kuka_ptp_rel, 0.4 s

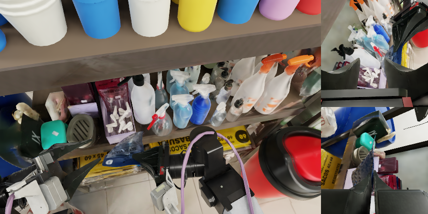R joints 30 55 39 -8 -63 -83, 177 30 258, -9 98 -18, 46 20 87, 2. L joints 21 30 57 -45 79 51, 157 118 360, 53 -85 -6, -73 -42 -54, 43. Camera 20 -30 816, 49 1 -87, 6 -100 2

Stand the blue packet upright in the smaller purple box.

R: PTP_REL {A1 -5.20, A2 2.05, A3 10.35, A4 -19.11, A5 -3.29, A6 4.22}
R: GRIP(0.0)
L: PTP_REL {A1 -16.62, A2 -3.48, A3 -13.43, A4 38.80, A5 -3.93, A6 -23.43}
L: GRIP(43.5)
